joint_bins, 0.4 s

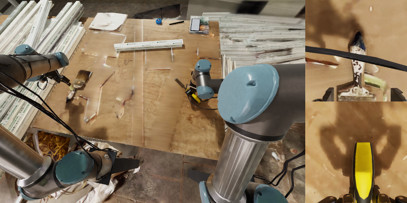R joints 98 -53 110 -147 -90 -35, 546 -138 19, 0 0 -100, -69 73 0, 30. L joints 120 -58 98 -130 -90 39, 470 780 114, 0 0 -100, 14 99 0, 87. Camera 73 8 859, 41 14 -90, 16 -98 -8

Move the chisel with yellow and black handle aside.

129 107 135 142 128 129 0 128 128 128 128 128 128 254
